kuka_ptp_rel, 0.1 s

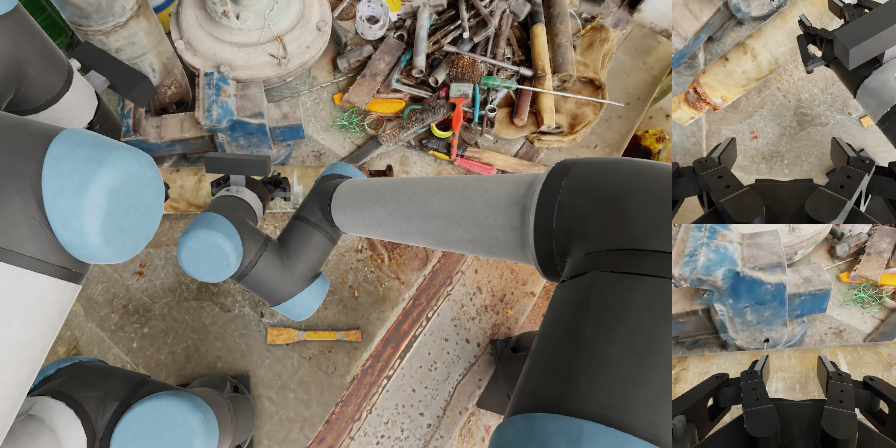R joints -129 -64 111 -163 -129 53, 410 170 137, 70 -12 -70, -19 -98 -2, 44. L joints -203 -116 116 -89 -89 17, 332 313 306, -1 2 -100, -65 -76 -1, 85. Camera 63 68 767, 35 -4 -94, -13 -99 -1

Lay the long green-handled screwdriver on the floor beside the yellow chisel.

R: PTP_REL {A1 -3.68, A2 -0.46, A3 -0.82, A4 2.70, A5 2.02, A6 1.83}
